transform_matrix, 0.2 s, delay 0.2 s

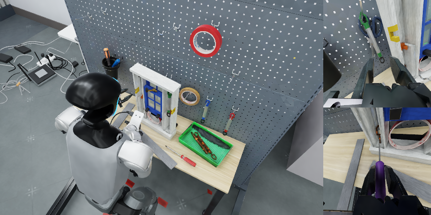R 268 80 86, 69 30 -66, 20 -95 -22, 19. L 359 185 191, 94 -35 -1, -32 -87 -37, 32. Camera -223 -360 1014, 55 32 -77, 51 -86 0
right matrix: 0.694 0.202 0.691 0.268 -0.019 -0.954 0.298 0.080 0.719 -0.220 -0.659 0.086; gripper: 0.019
left matrix: -0.119 -0.324 0.938 0.359 -0.353 -0.869 -0.345 0.185 0.928 -0.373 -0.011 0.191; gripper: 0.032

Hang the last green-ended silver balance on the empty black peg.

right matrix: 0.682 0.212 0.700 0.268 -0.010 -0.954 0.299 0.084 0.731 -0.210 -0.649 0.088; gripper: 0.000
left matrix: -0.081 -0.400 0.913 0.380 -0.146 -0.901 -0.408 0.196 0.986 -0.166 0.015 0.226
